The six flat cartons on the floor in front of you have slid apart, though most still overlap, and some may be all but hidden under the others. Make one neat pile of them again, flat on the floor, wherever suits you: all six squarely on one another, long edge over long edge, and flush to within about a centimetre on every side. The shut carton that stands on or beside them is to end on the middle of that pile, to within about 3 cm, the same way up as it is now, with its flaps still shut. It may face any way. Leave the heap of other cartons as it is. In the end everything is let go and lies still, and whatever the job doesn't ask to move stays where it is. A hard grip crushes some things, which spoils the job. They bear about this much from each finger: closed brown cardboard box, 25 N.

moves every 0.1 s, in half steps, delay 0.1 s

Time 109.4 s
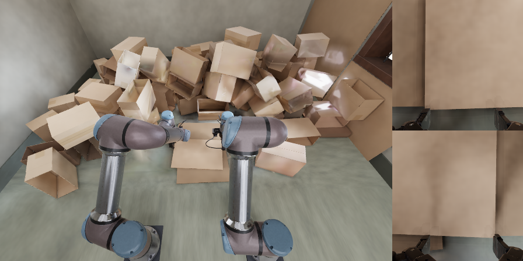C548 R545753440500600500507500600087 L448754445500600500493500400088

R504502550 L501500547
R506502550 L501500547
R506502550 L501500547
R506502550 L503500547500498500500
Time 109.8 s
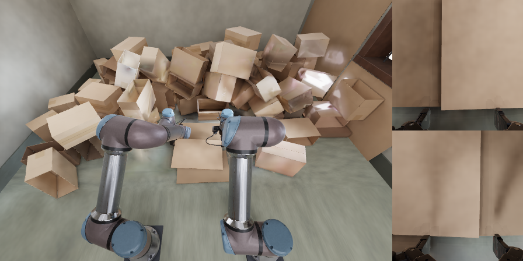C548 R546753447500600500507500600087 L448754452500600500493500400088

R506502550 L503500547
R505502548500498500500 L501500547
R505502548 L501500547
R505502548 L501500547
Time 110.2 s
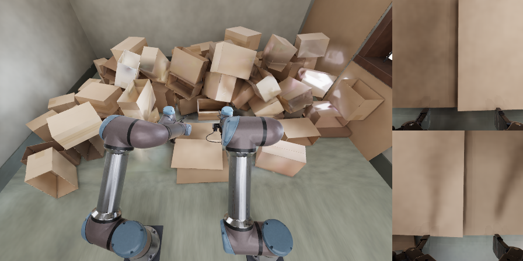C548 R546753452500600500506500600087 L449754457500600500494500400088

R506502548 L501500547
R506502548 L501498547
R506502550 L501498547
R506502550 L501498547
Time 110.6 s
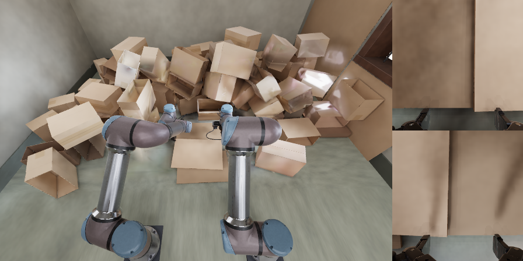C548 R546753458500600500506500600087 L450754463500600500494500400088

R506502550 L501500547
R506502548 L501500547
R506502548 L501500545
R506504548 L501500545
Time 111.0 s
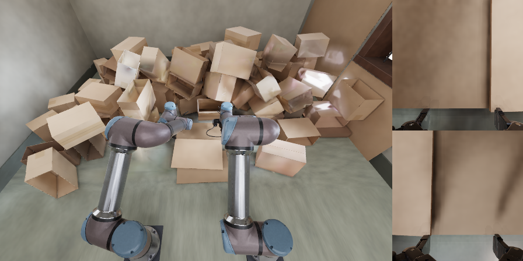C548 R547753464500600500506500600087 L450754468500600500494500400088

R506512542 L500508539
R505520534 L499516533
R503526523 L498524522
R503530515 L497528514
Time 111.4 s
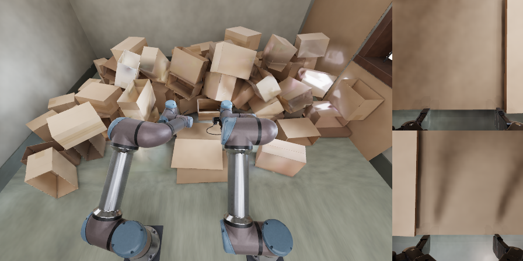C548 R547754469500600500506500600087 L451756474500600500494500400088

R502524509 L496522507
R501518504 L497516504
R508510502 L491508502
R512506500 L485504501
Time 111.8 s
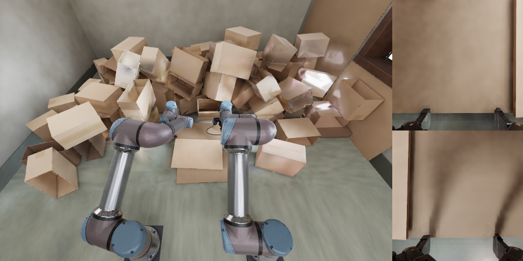C548 R547757470500600500506500600087 L450758475500600500494500400088

R516498499 L481496502
R521492498 L479488502
R517482497 L482476500
R515468499 L485464501
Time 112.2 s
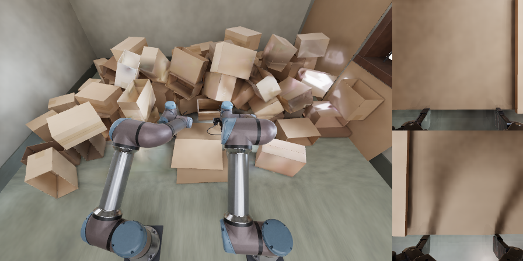C548 R549757470500600500506500600087 L449759475500600500494500400088

R510458500 L490452500
R508452500 L492446500
R506450499 L494444501
R506454499 L494448501
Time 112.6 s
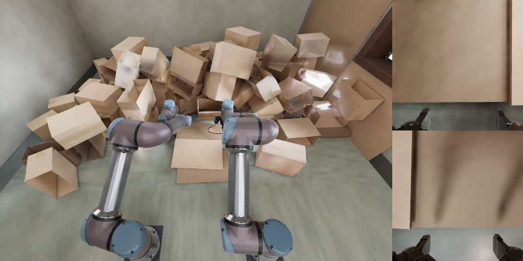C548 R550753470500600500506500600087 L448755475500600499494499400088

R504466501 L496460501
R504476501 L496472501
R504486501 L498480502
R504490503 L498486502
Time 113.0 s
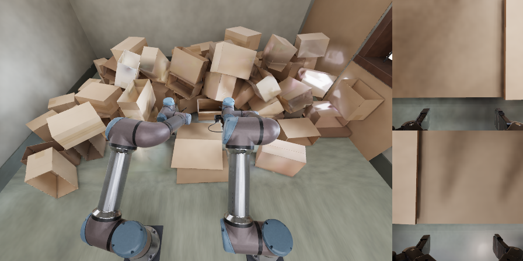C548 R550749470500600500506500600087 L447750475500600499494499400088

R502494502 L498490502
R502494502 L498494500
R502496502
hold
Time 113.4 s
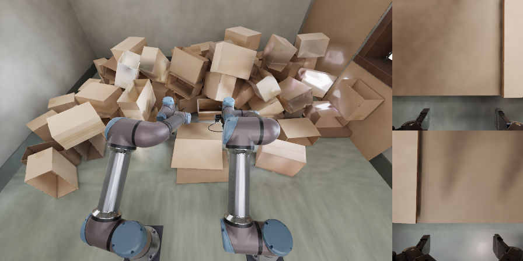C548 R551748470500600500506500600087 L447749475500600500494500400088

hold
L500504498
L500504498
L500504500
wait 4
L501502494
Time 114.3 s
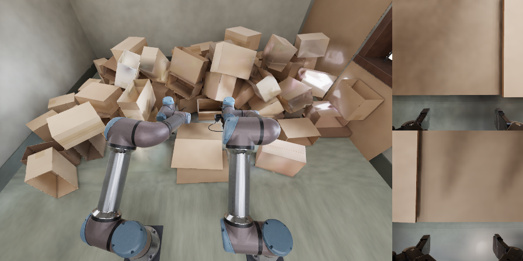C548 R551748470500600500506500600087 L447749475500600500494500400088

L503502476
L506502448
L507502414502500500500
L508498381
